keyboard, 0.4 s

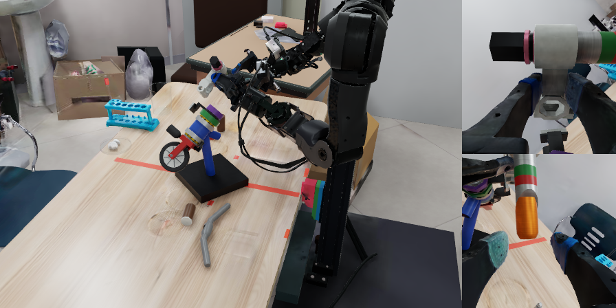R 22 547 1214, -82 0 -58, -52 -42 74, 38. L -39 509 1118, -78 -23 58, 25 74 62, 20. Camera 776, 0 55 84, 100 0 0

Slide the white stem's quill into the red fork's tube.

R> r2 j1 L> a5 r12 s1 e1 j2 x20
